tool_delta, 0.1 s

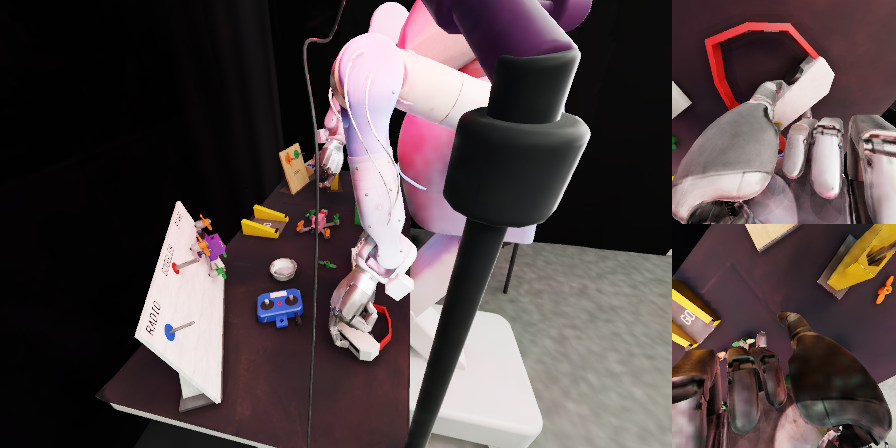R -58 479 1023, -54 79 29, 16 -24 96, 34, tips -53 -67 200, -49 -109 200, -28 -75 101, -8 -76 93, 11 -84 84. L 46 566 402, 23 94 -26, -76 1 -65, 40, tips -50 71 196, -50 122 196, -28 79 96, -7 80 91, 13 87 82. Camera 597, 0 55 83, 100 0 0

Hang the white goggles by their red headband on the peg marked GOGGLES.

R500500500500500500502i500500500 L507501478500500500491t500500500
